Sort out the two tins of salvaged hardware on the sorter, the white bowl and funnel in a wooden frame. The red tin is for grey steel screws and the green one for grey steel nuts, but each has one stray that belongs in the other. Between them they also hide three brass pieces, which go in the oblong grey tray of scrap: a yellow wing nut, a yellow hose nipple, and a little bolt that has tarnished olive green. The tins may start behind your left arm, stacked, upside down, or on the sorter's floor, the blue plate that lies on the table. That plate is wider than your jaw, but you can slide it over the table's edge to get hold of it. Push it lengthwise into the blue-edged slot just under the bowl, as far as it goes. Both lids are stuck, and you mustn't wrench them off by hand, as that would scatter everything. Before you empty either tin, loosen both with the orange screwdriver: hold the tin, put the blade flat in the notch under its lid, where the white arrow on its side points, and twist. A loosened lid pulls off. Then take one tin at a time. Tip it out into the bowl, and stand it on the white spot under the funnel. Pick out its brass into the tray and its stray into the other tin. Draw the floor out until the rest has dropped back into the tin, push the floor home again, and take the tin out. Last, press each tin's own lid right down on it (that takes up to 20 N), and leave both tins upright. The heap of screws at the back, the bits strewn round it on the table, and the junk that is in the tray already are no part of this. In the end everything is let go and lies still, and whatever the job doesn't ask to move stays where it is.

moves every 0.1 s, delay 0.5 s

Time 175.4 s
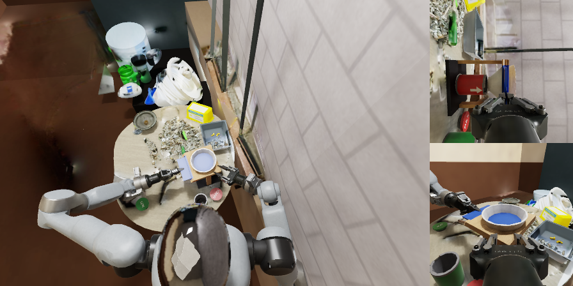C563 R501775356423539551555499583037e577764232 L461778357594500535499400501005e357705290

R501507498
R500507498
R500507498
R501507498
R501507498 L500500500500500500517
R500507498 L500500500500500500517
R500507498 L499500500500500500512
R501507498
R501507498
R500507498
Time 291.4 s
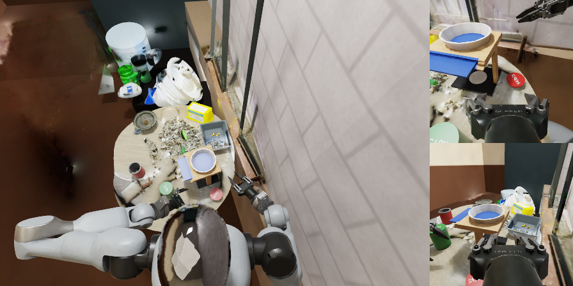C563 R520768346444538574580500560037e575747202 L474794326563564544558499419087e351702267

L508507500
L507506499
L508505501500499500500
L508506499
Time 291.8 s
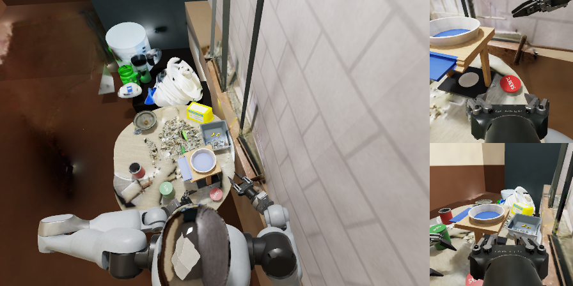C563 R520768346444538574580500560037e575747202 L484800325563563547561499420087e355717271

L506506500
L505505500500499500500
L506504500
L506505500
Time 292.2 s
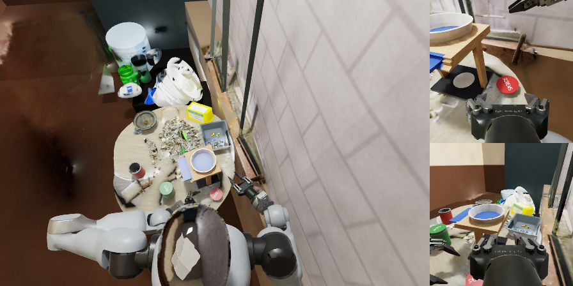C563 R520768346444538574580500560037e575747202 L490804325562562548561499421087e359724273

L505504501
L502503500
hold
hold
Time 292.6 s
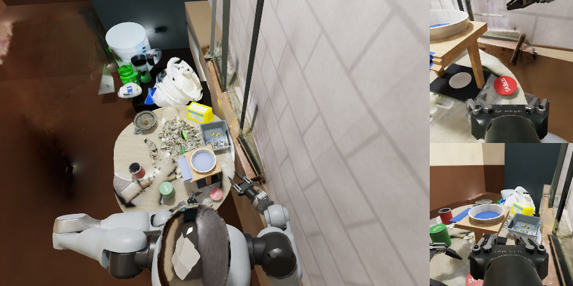C563 R520768346444538574580500560037e575747202 L492806325562562548562498422087e361727274

hold
L507504507
L514509513
L515509517
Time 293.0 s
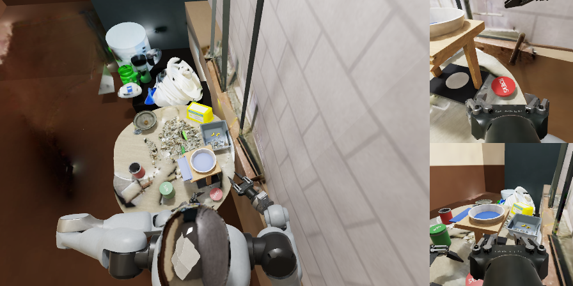C563 R520768346444538574580500560037e575747202 L494807325562562548562498422087e362730275

L511509514
L509507511
L505504507
L504503506
L505504506
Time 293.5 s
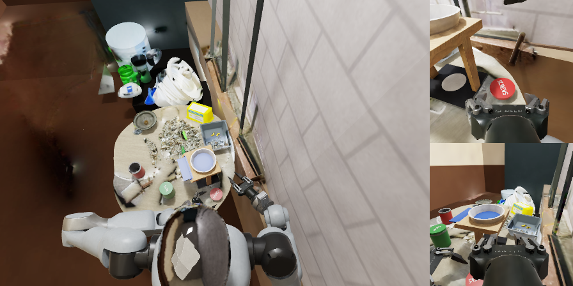C563 R520768346444538574580500560037e575747202 L498810327562562548562498422087e365733277

L505504506
L504504506
L504503505
L504503505
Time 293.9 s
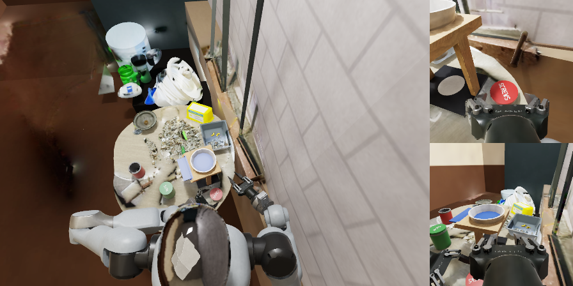C563 R520768346444538574580500560037e575747202 L501812331562562548562498422087e369737279

L504503505
L502501504501500500460
L501499503501500500460
L500499502500500500460
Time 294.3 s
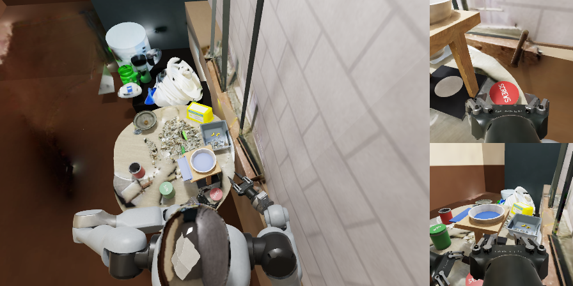C563 R520768346444538574580500560037e575747202 L503814332562562548562498422087e371739280

L500499502500499499460
L500499502500500499460
L500499502500500500460
hold
